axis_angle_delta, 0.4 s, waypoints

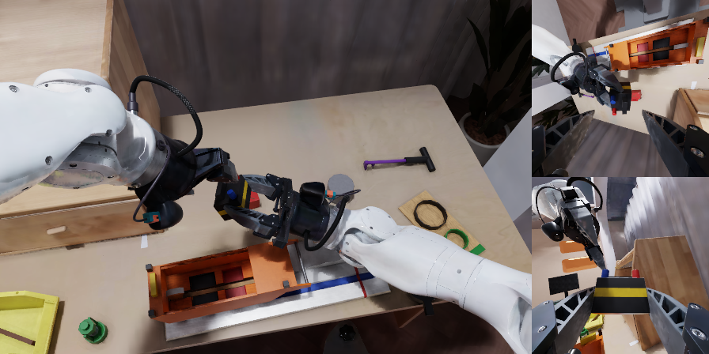R 433 -7 230, 27 90 33, 95 -20 -22, 62. L 420 31 305, 25 -42 -88, 10 91 -40, 71. Camera 88 -12 817, 54 -8 -84, -14 -99 0

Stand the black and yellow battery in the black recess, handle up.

right position: 0.0 0.0 0.4; rotation: 0.44 -0.88 -0.16 0.8; gripper: 2.1
left position: 1.1 -2.6 -5.4; rotation: 0.92 -0.28 0.26 1.7; gripper: 7.2
